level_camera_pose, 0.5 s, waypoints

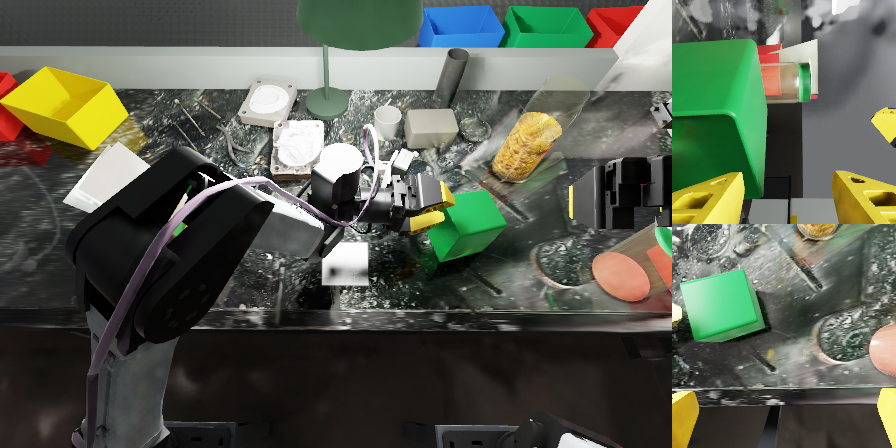R 320 293 194, 0 88 47, 100 1 -1, 94. L 167 428 274, 100 5 -4, 5 -100 -3, 45. Camera 553, 0 87 50, 100 0 0
R580573299500588547600501499094 L542607319600505496505400497045

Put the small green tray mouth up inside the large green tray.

R580573298500588547600501499094 L547612320600508498508400503046
